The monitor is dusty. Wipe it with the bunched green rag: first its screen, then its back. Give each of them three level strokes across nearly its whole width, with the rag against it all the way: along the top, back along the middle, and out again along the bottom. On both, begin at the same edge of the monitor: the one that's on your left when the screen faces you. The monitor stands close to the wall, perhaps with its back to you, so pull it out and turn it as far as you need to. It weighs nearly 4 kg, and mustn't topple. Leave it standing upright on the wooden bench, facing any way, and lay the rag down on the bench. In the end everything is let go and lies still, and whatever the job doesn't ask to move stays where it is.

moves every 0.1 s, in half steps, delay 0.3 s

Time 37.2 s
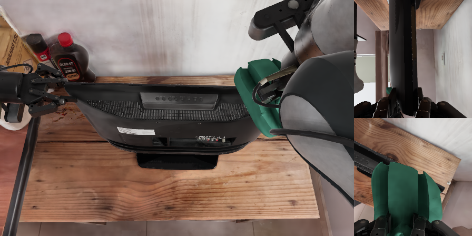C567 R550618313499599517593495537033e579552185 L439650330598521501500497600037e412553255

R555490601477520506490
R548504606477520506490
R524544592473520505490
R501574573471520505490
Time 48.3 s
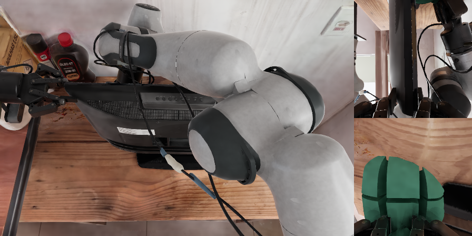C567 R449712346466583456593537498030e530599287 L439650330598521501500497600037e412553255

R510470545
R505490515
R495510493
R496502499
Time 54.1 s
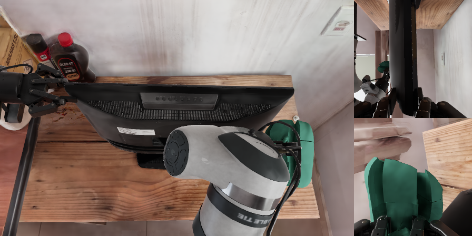C567 R565659295573565522432571518030e561548191 L439650330598521501500497600037e412553255

R499502504
R498496502
hold
hold
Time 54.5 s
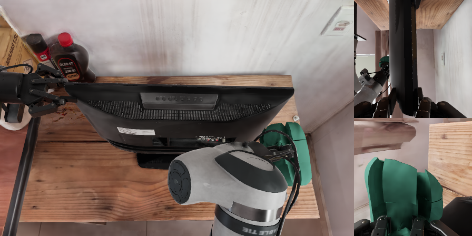C567 R565665295572562531434575505030e561547193 L439650330598521501500497600037e412553255

hold
hold
hold
hold
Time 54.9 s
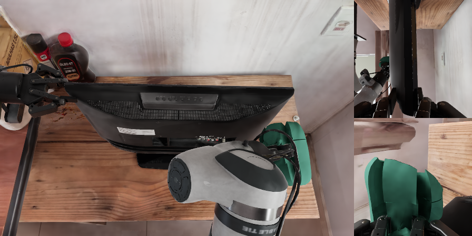C567 R565664296572562530433574506030e561547193 L439650330598521501500497600037e412553255

R500498522501498496490
R502496545501496492490
R501500549501498494490
R501502539501500496490
R454500510503498517490
R412502492504498535490
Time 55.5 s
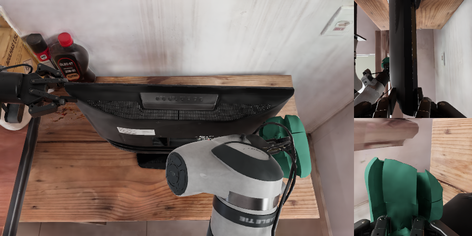C567 R565664301574560531436576505030e559546197 L439650330598521501500497600037e412553255

R384498489504494545490
R397500487501496541490
R399506496500498543490
R394504499502498543490
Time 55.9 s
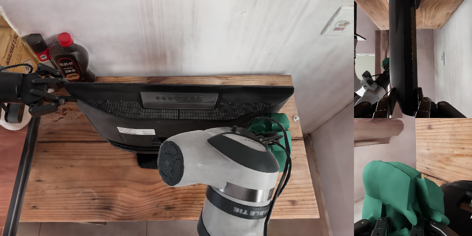C567 R553664302563570533424565506030e560546198 L439650330598521501499498600037e412553255

R394500503502496543490
R398502502500496543490
R397500506500498543490
R397502508502498543490
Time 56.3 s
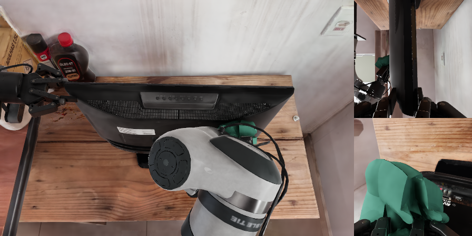C567 R531664301538586535408538505030e566547194 L439650330598521501499498600037e412553255

R393504509503498539490
R393502509501498537490
R389500508501500531490
R388500510501500527490
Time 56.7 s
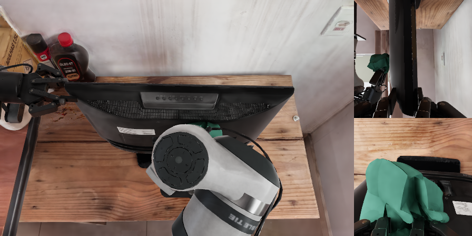C567 R509664301509593536400508504030e568546197 L439650330598521501500498600037e412553255

R388500510502500523490
R388500510500498522490
R390502513500500520490
R390504515500500520490
